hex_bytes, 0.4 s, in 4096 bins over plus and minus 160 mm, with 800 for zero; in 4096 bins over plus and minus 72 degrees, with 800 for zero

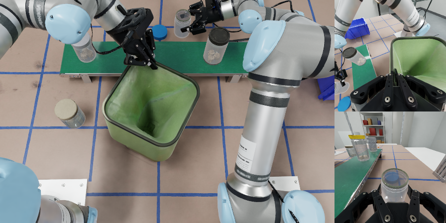R 85 861 756, -89 45 0, -1 -1 100, 71. L -22 651 415, 56 79 -27, -44 0 -90, 8. Camera 926, 2 93 38, 100 -3 0

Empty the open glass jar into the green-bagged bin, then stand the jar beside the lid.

8048047FE80080080094E800800800800800800F20
